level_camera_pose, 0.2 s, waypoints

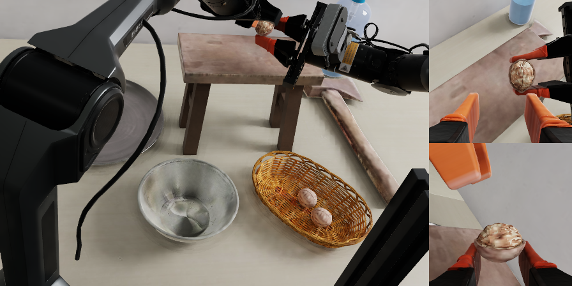R 154 442 711, -92 2 40, 34 -46 82, 34. L 100 393 679, 42 67 62, 84 -4 -53, 40. Camera 704, 10 71 70, 99 -14 0
R539611428408502540534454582034 L525598420542567562584496447040

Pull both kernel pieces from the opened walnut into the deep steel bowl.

R539610428408502540534454582027 L534598422544567560583496444040
